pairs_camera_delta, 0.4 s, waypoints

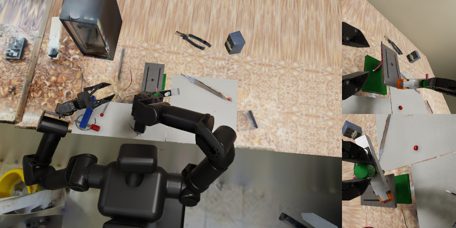R -69 -87 1274, 21 -25 94, -95 -27 14, 29. L -301 -120 1331, 80 -39 46, 31 92 23, 48. Camera 1445, 0 -28 -96

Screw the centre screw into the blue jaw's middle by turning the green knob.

R: position x=-8 y=-2 z=-1 rotation rx=+0.9 ry=+0.3 rz=-8.6 grip=-29 | L: position x=-24 y=-3 z=+2 rotation rx=-8.7 ry=-0.7 rz=-1.6 grip=+1
